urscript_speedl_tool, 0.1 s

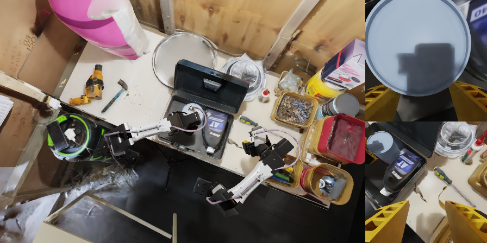R 329 1187 128, -21 81 55, 94 0 35, 57. L 24 1329 234, 22 95 22, 76 -2 -65, 74. Camera 1419, 0 98 18, 100 0 0

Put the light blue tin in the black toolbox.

speedl(in_tool([0.000, 0.000, 0.000, 0.00, 0.00, 0.00]), a=5) # right
rq_move(98) # right
speedl(in_tool([-0.003, -0.006, 0.002, 0.02, -0.01, -0.01]), a=5) # left
rq_move(57) # left
